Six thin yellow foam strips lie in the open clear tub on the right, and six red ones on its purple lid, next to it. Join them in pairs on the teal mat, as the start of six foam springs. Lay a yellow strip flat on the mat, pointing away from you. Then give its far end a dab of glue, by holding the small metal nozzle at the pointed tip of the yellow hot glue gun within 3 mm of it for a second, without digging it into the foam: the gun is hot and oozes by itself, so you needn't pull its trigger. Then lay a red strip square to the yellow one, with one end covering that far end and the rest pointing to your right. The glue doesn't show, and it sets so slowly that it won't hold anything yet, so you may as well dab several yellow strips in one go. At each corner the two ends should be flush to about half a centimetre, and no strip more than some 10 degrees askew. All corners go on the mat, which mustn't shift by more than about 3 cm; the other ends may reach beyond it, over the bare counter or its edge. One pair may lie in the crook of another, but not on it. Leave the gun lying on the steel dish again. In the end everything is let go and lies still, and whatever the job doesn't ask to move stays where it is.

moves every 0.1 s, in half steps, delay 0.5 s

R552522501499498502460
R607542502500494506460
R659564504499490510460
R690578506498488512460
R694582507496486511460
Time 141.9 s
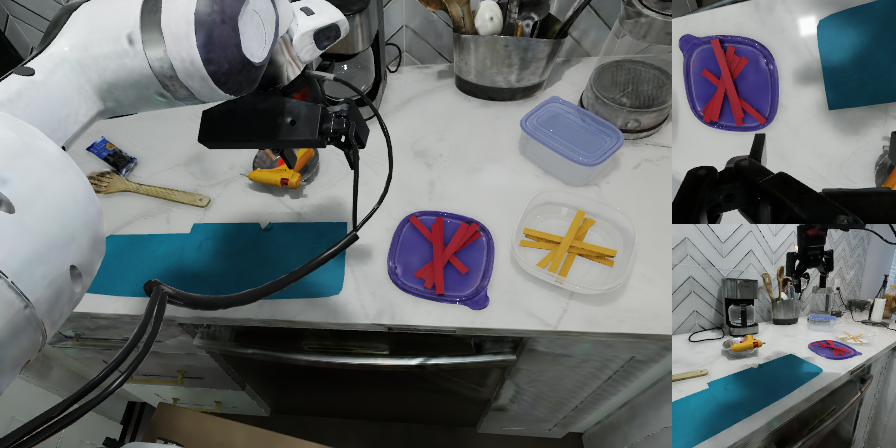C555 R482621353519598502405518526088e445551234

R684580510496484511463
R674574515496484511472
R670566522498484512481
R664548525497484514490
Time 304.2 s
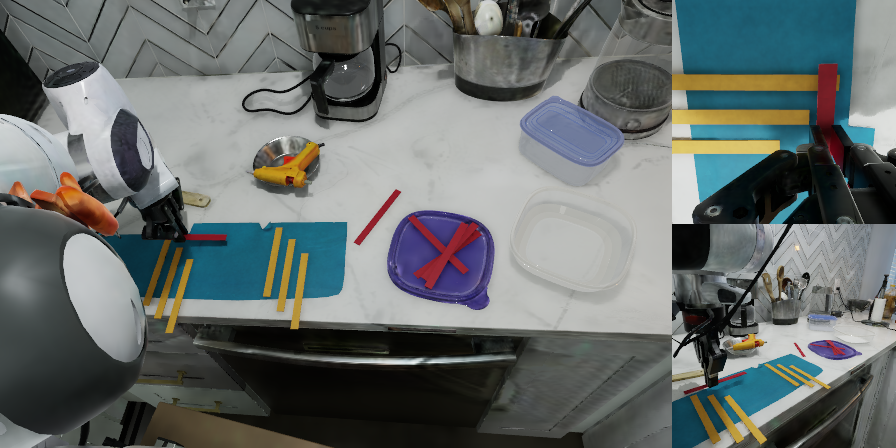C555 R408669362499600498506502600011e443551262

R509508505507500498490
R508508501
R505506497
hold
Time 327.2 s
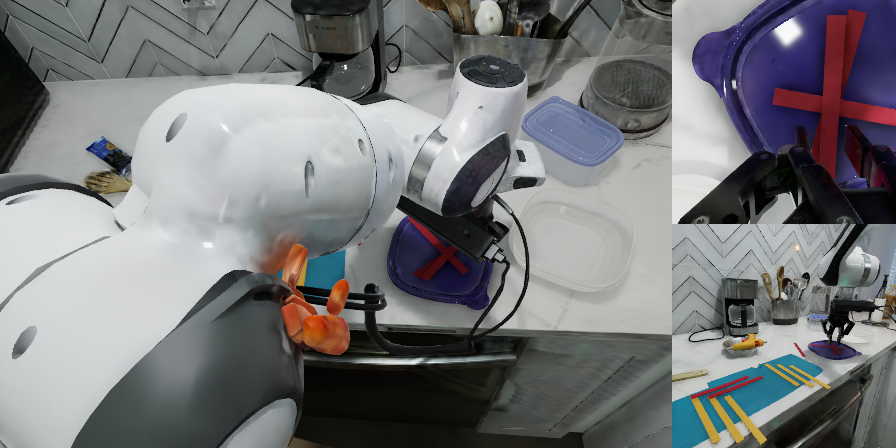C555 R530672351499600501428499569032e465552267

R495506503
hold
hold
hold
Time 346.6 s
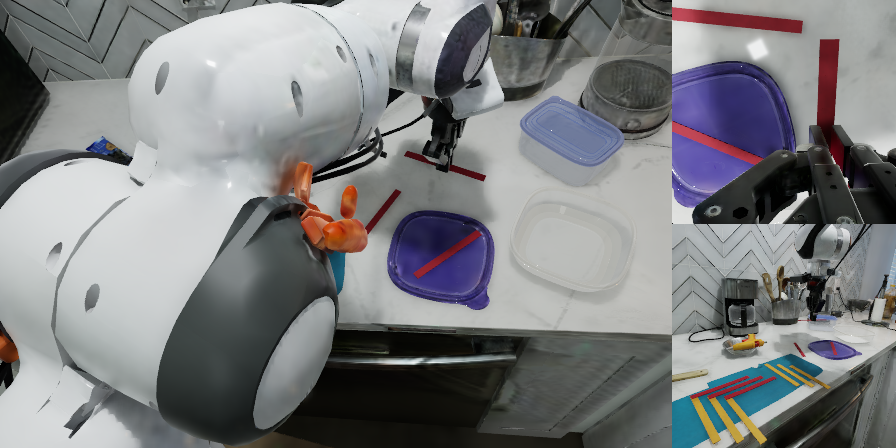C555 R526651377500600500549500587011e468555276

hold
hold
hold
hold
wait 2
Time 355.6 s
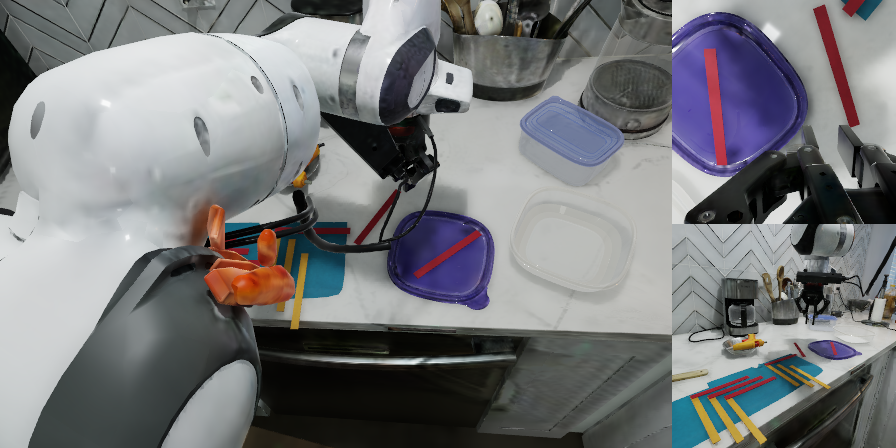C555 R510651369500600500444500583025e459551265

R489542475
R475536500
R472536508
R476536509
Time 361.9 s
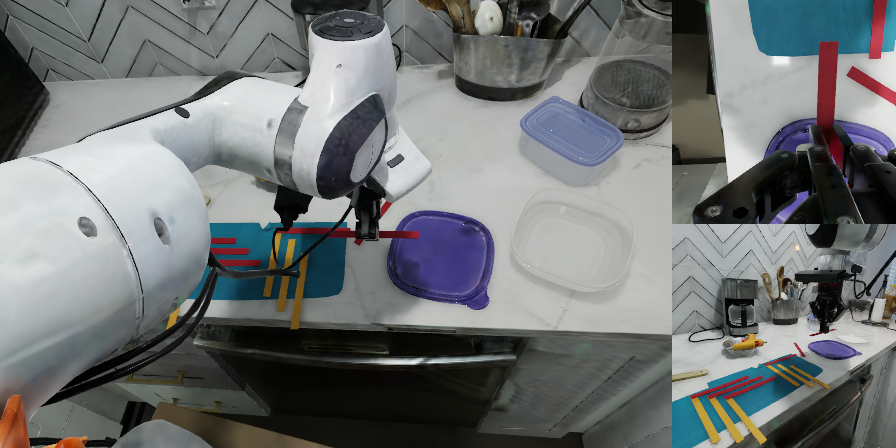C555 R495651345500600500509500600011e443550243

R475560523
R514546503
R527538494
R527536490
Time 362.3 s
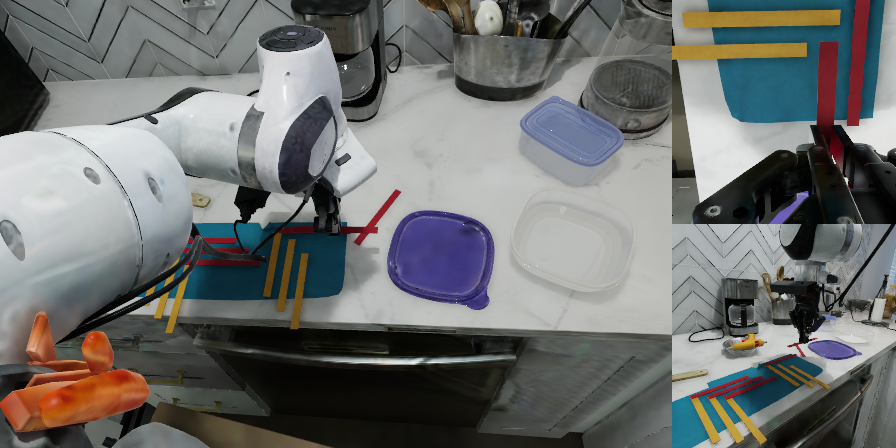C555 R477660355500600499508501600011e444550249

R520526492505496497490
R515518494505494497490
R512510496504494495490
R511508497506494496490
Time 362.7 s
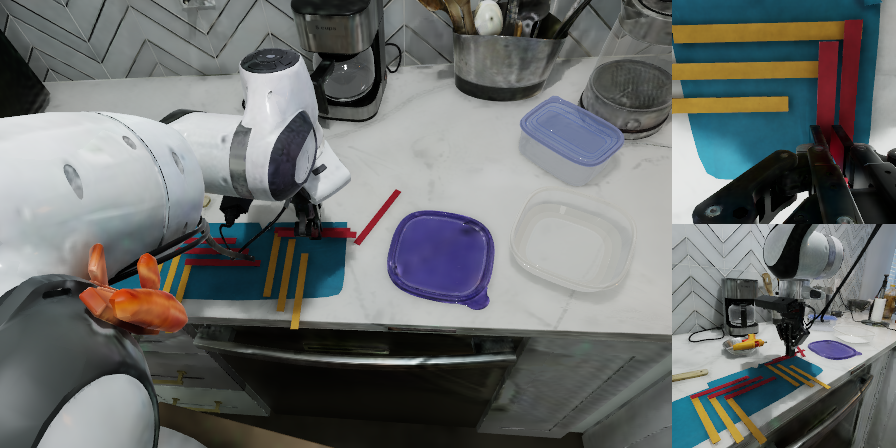C555 R470669359499600498509502600011e447550256

R511506497506494496490
R512506496504494495490
R510506495503494497490
R508502494
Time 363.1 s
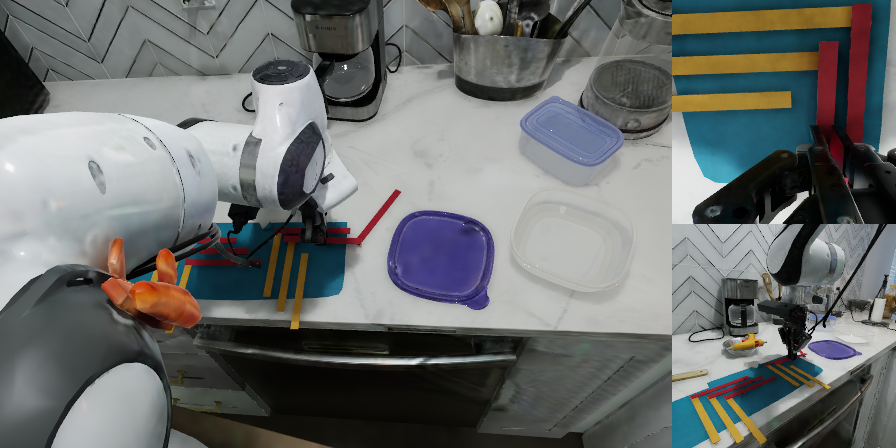C555 R472672358498600498510502599011e448550258

R503500497
hold
R496496499
R496496499
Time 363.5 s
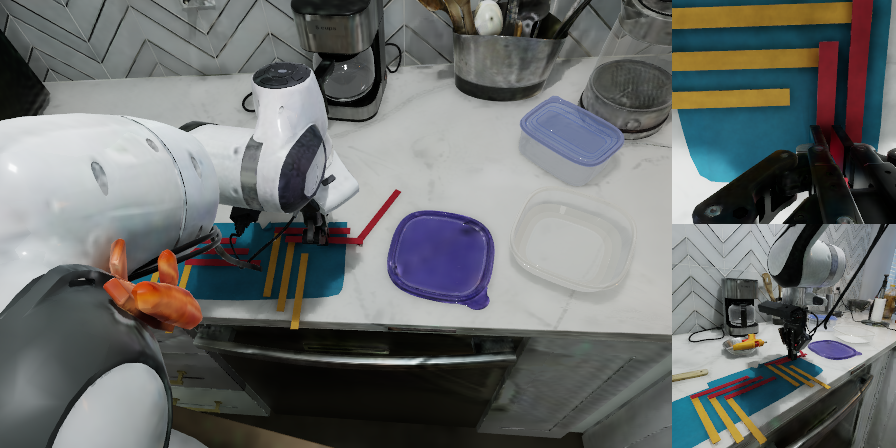C555 R473673359499600499509501600011e448550258

R498496499
hold
hold
hold
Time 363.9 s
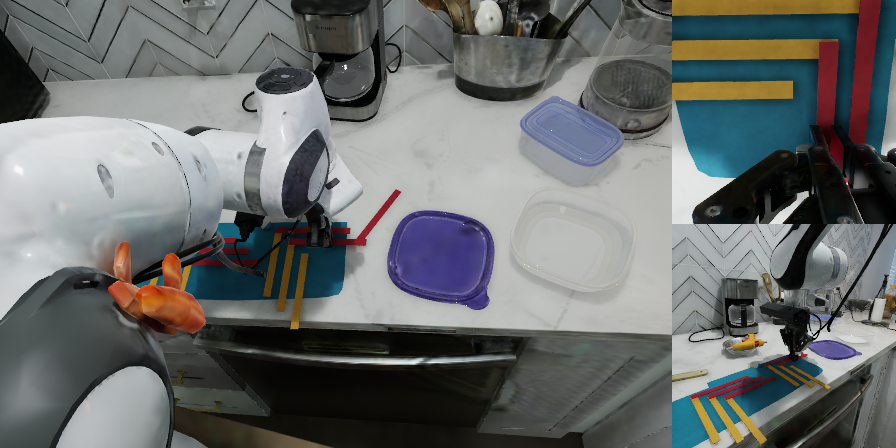C555 R474674358499600500508500600011e449550258

hold
hold
R498500499498502499514
R498500499498502499510
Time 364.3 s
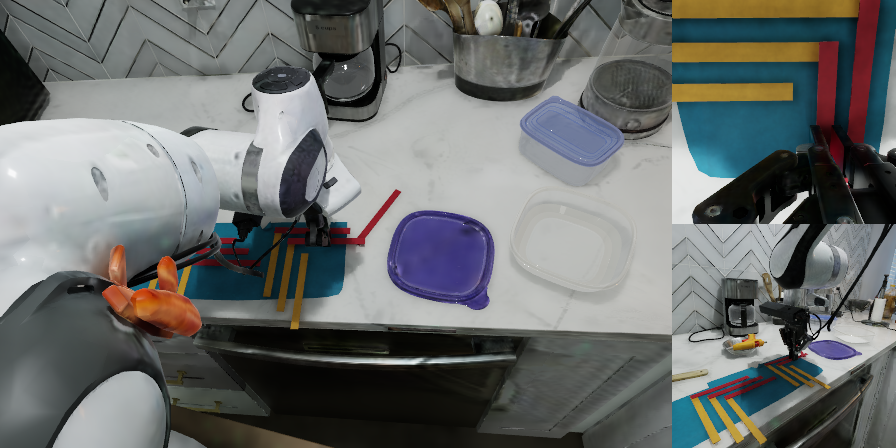C555 R473673358500600500507500600011e448550257

R498500499498502499510
hold
R504452512500498500500
R508404526500494500500
R519392557500474500500
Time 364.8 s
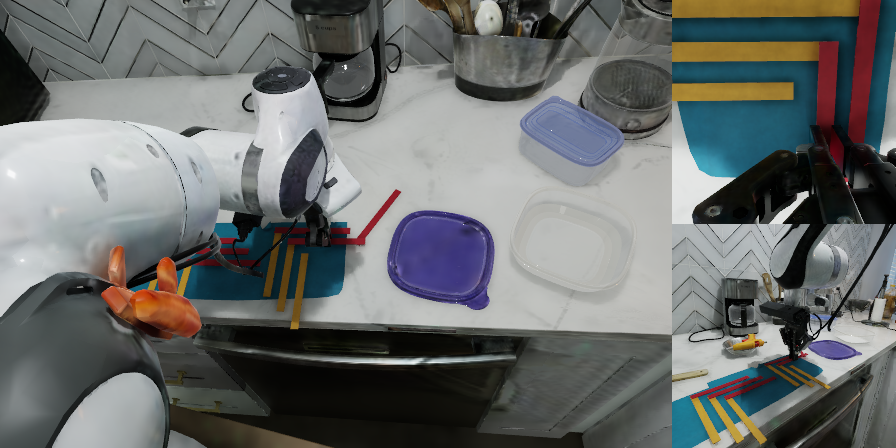C555 R473673358500600500507500600011e448550257

R528398581500454500500
R532430588497428501500
R531460590495410503500
R531476592492400504500
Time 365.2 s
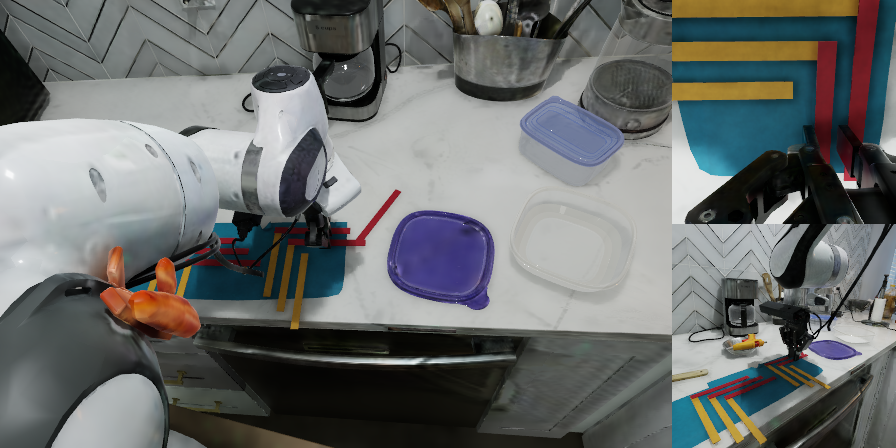C555 R473673358500600500507500600021e448550257

R530480594492398506500
R529478592492400506500
R527474589494404504500
R519484563494424504500
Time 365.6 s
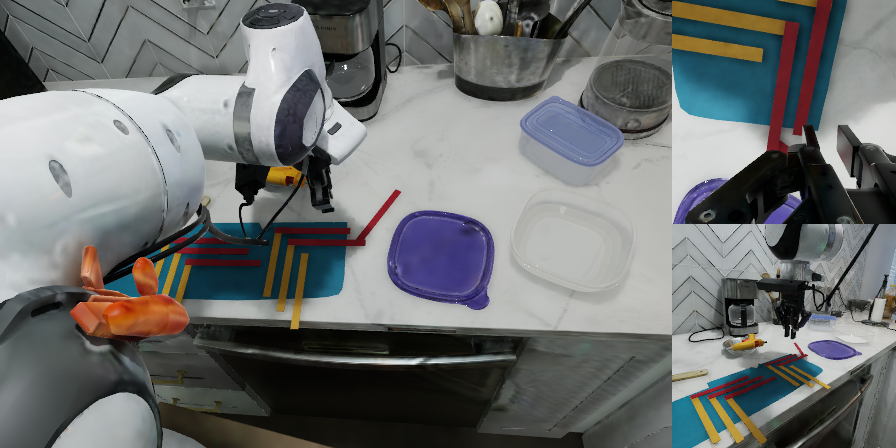C555 R477656367503600502485498599021e449550256

R508496539497442503500
R504504520497464503500
R501504511497478503500
R501502511497488501500
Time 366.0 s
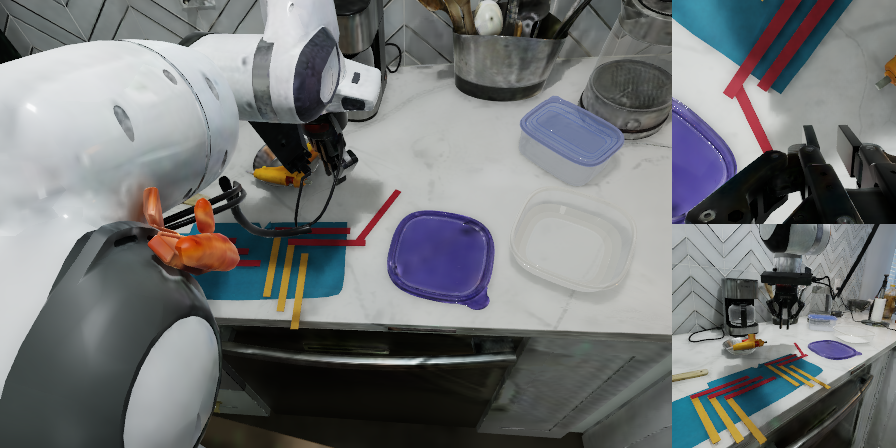C555 R481652377502600501445500584021e453550264

R501502511497492501500
R503502511497492501500
R503502509497494503500
R503502509
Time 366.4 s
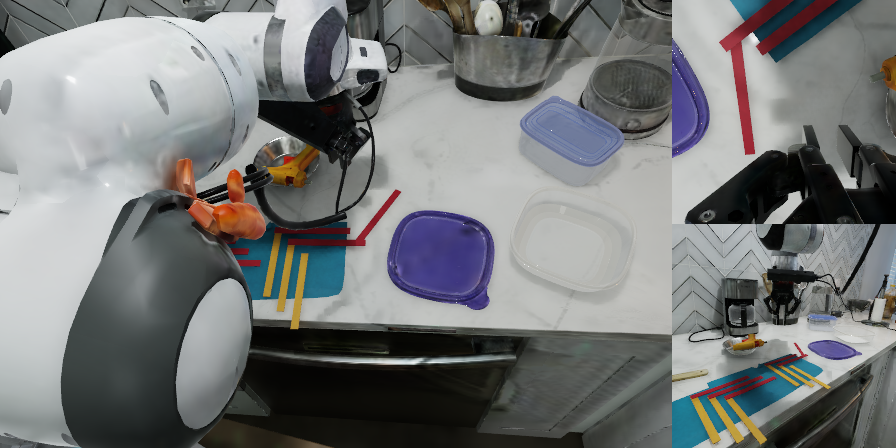C555 R483651383501600501422500562021e456552270

R504502508
R500502506
R497500503
R496498501
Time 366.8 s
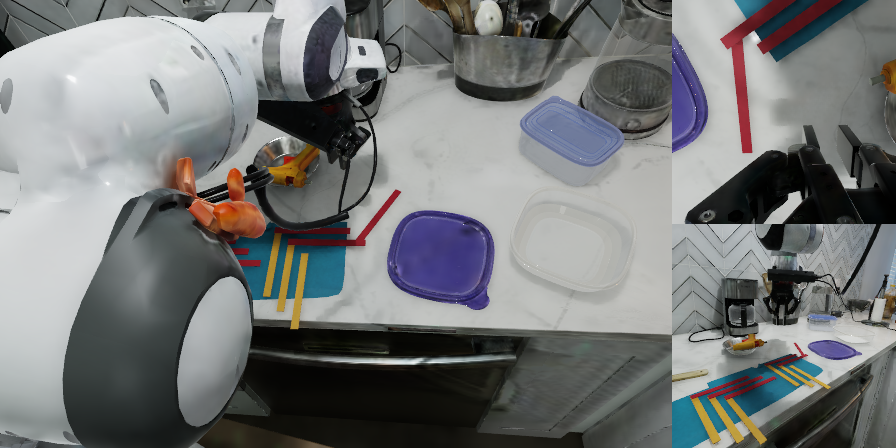C555 R482651383501600500420501560021e456552270

R496498499
R499498497
hold
hold
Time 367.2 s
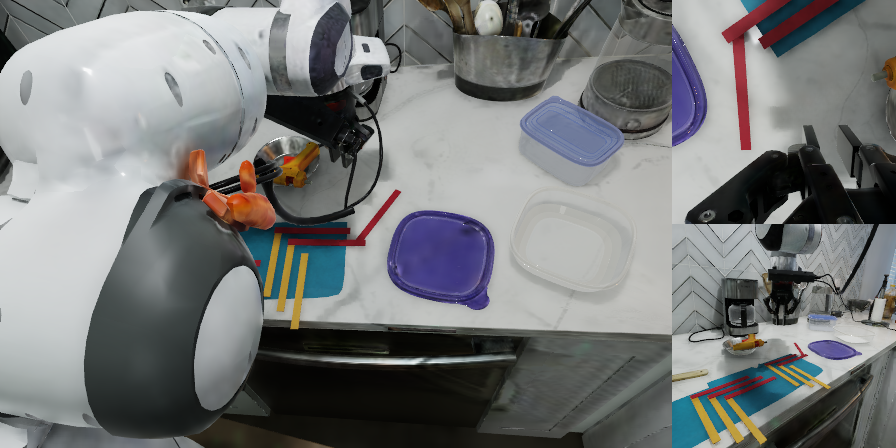C555 R483651385500600499419500558021e457552272

hold
R499498497
R499498497
R499498497
R499498497
R499498497
R499498497
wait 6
R538536462500500500511
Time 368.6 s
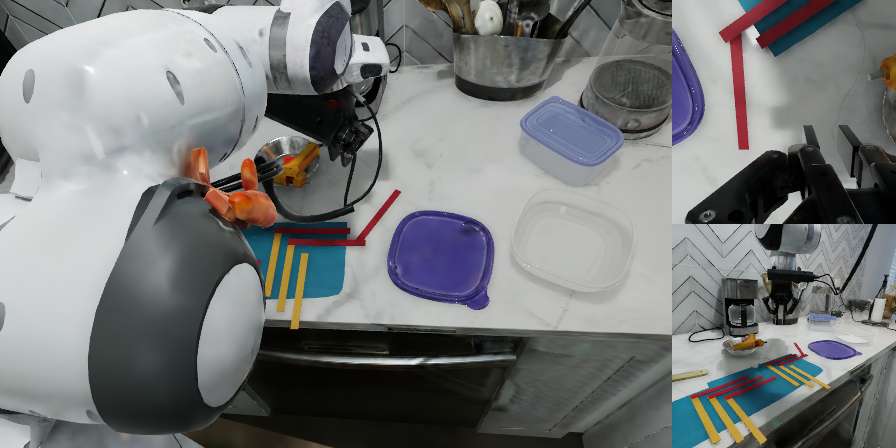C555 R483651385500600499419500558021e457552272

R575570426500500500511
R598598406503500499509
R607614400
R571594433505498497500
R532568466505496497500
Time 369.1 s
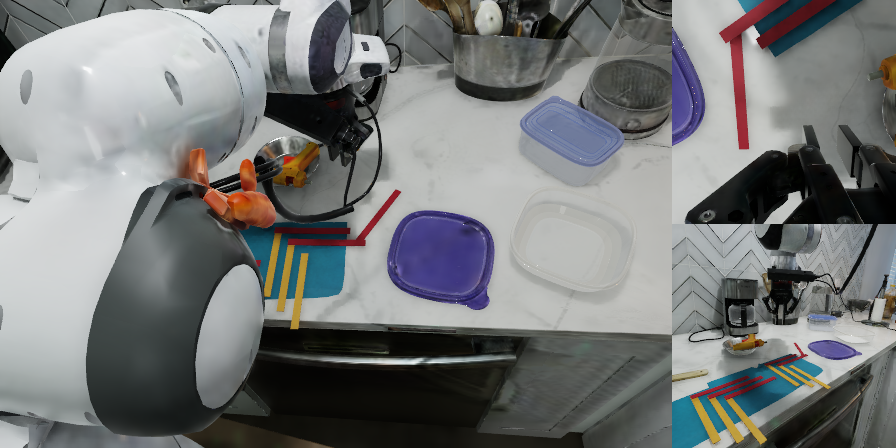C555 R483651385500600499419500558021e457552272

R500546500505496497500
R484536522507496498500
R483536526505496497500
R484540528
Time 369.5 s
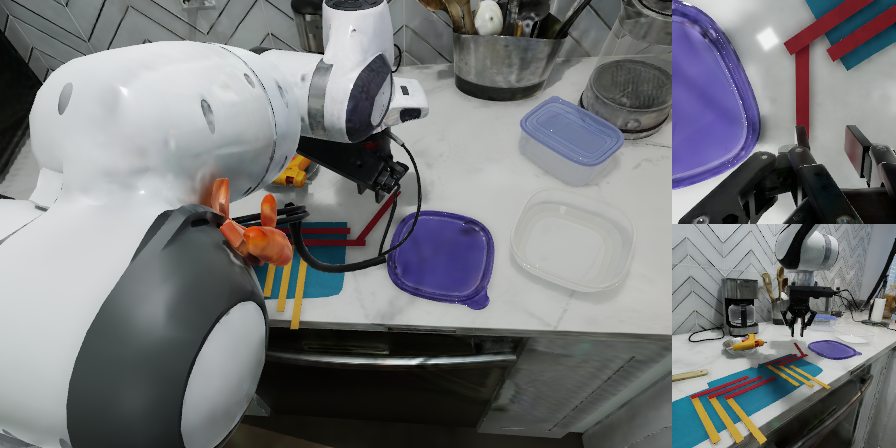C555 R497664372499600497420501560033e459552270

R489534526
R494526523
R498518520
R498512520
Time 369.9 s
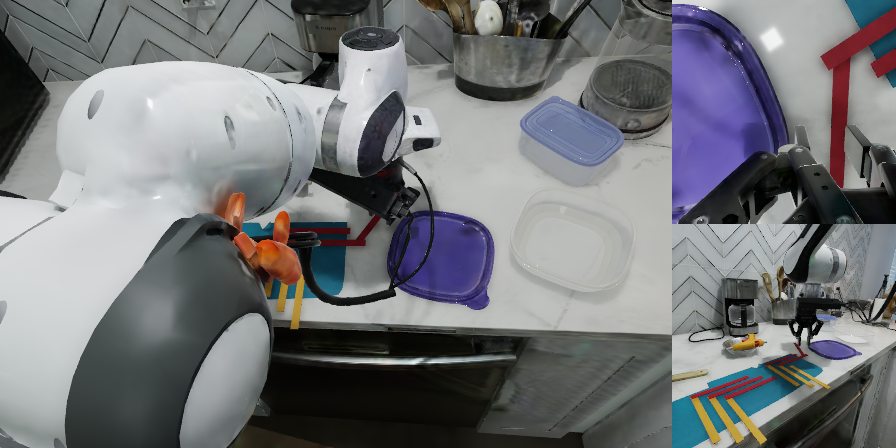C555 R499671368499600498419501559033e459552270

R499510516
R501506511
R502502507
R503502503
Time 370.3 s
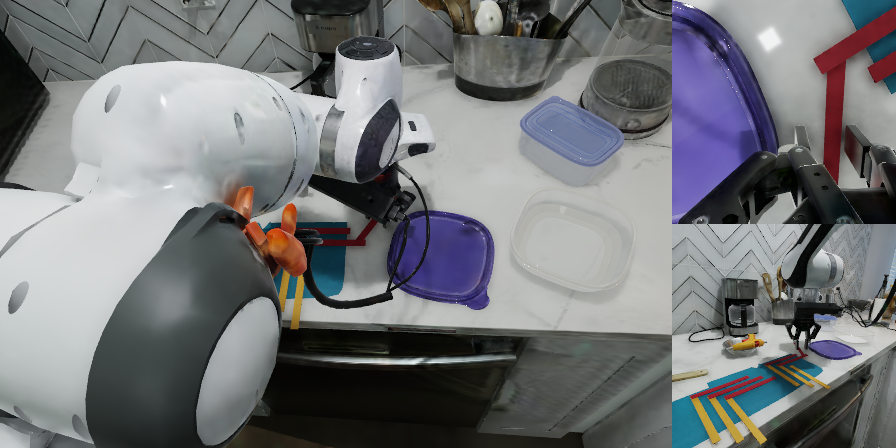C555 R497674369499600498419500558033e460552271

R504502501
R504502501
R504502501
R504502501
